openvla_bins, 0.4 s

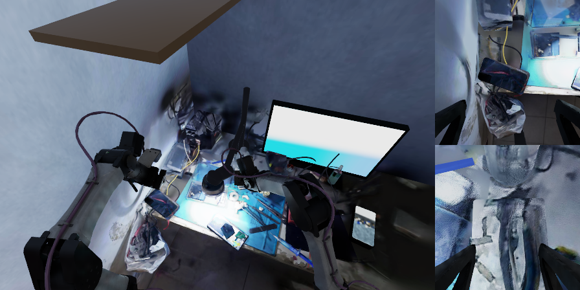R 134 152 1019, -1 6 100, 100 -3 1, 64. L -242 124 769, 12 35 93, 96 20 -20, 90. Camera 879, -1 -69 -72

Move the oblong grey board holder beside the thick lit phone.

128 128 128 128 128 128 179 128 128 128 128 128 128 255
